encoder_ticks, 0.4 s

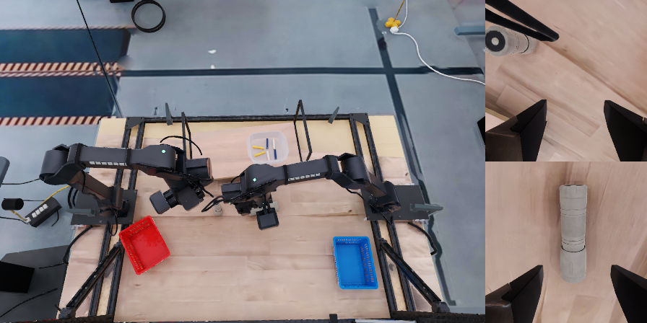R joints 3 129 115 -83 4 -7, -10 -51 84, 7 -14 -99, 98 19 5, 50. L joints 3 85 69 -71 7 59, -6 195 143, -9 -7 -99, -55 83 -1, 43. Camera -305 19 1005, 44 0 -90, -2 -100 -1
2088,3520,3360,1101,2099,1968,50,2082,3014,2836,1243,2123,2721,43

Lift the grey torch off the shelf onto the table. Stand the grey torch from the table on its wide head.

2085,3539,3368,1088,2098,1961,50,2082,3014,2836,1242,2123,2721,44
